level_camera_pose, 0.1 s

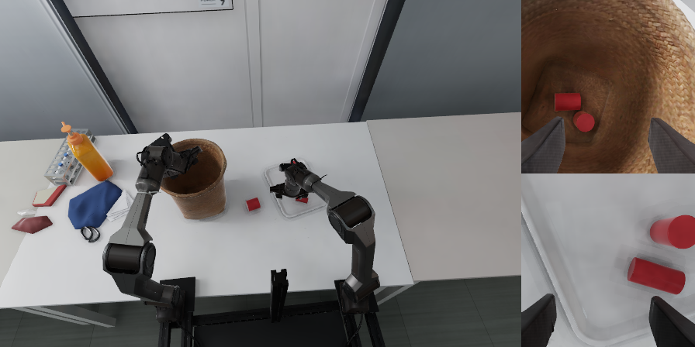R 94 986 560, 0 98 18, 100 1 -2, 69. L -271 784 569, 6 87 50, 83 -32 45, 61. Camera 1057, -2 83 56, 100 3 0
R524747390500598518600501498069 L432696392506587550583468545061

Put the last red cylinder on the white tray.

R516746388498598519600501507071 L432696392506587550583468545062
